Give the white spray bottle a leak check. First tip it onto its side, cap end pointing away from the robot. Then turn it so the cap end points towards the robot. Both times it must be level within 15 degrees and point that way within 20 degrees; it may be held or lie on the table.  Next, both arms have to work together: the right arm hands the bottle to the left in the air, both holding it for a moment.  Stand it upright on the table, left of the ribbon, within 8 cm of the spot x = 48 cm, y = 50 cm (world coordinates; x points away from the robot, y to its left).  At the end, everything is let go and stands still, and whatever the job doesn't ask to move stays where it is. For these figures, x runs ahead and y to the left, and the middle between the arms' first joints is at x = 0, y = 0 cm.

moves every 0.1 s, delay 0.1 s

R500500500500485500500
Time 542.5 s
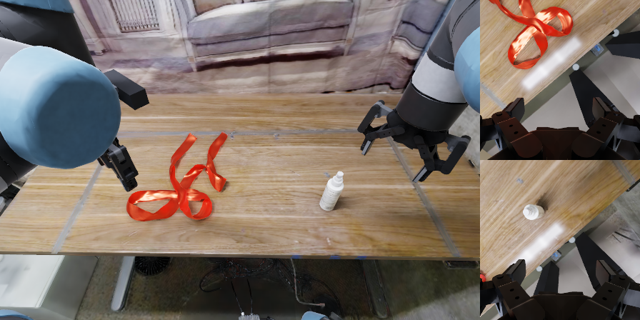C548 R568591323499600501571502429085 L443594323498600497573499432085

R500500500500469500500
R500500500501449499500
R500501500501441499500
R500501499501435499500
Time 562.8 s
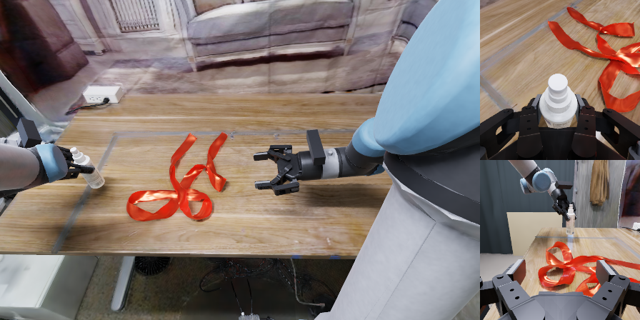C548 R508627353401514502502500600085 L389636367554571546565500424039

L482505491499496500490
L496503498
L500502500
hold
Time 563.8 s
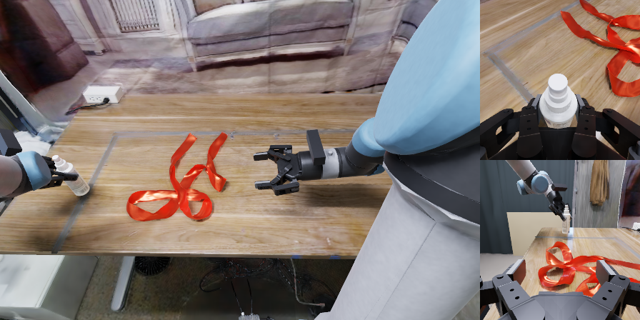C548 R508627353401514502502500600085 L381638364551571548569500428039

L500511500
L501512499
L501512499
L501511500
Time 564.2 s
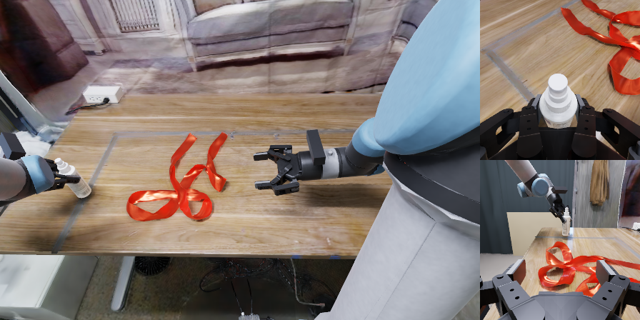C548 R508627353401514502502500600085 L381641364551571549569500428039

L501508500
L501506499
L501504499500500500540
L501504499500500500540
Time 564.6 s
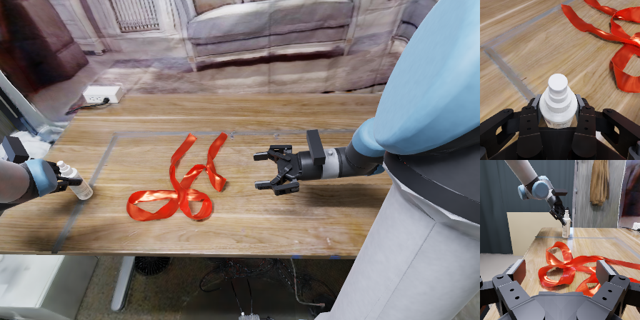C548 R508627353401514502502500600085 L381644364551571549569500428039

L501502499500500500540
L501502499500500500539
L498497496500500500527
L495493493500500500516
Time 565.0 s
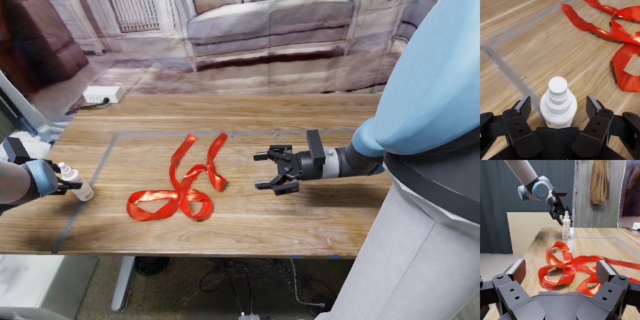C548 R508627353401514502502500600085 L381644364551571549569500428075

L493489491
L492487491
L492486492
L491486492
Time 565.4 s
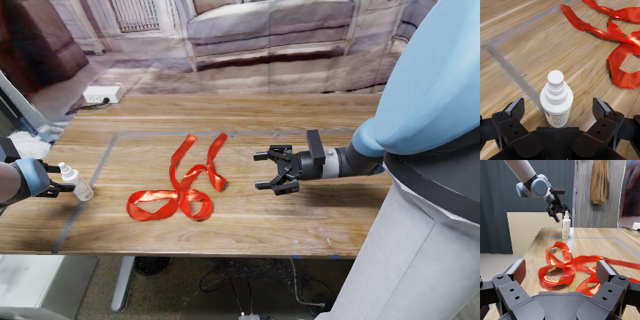C548 R508627353401514502502500600085 L379641361551571548569500428085

L491486493
L491486493
L491485493
L491486492
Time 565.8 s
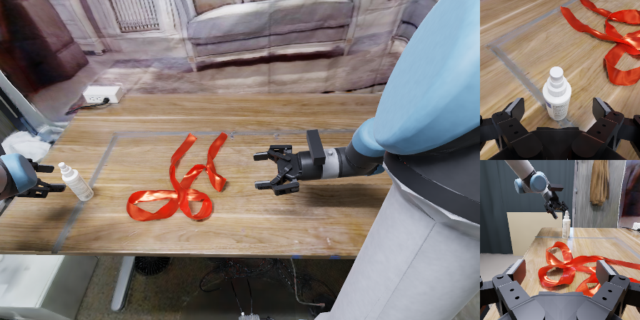C548 R508627353401514502502500600085 L376638359551571548569500428085

L491485492
L492486492
L494489496
L497494499
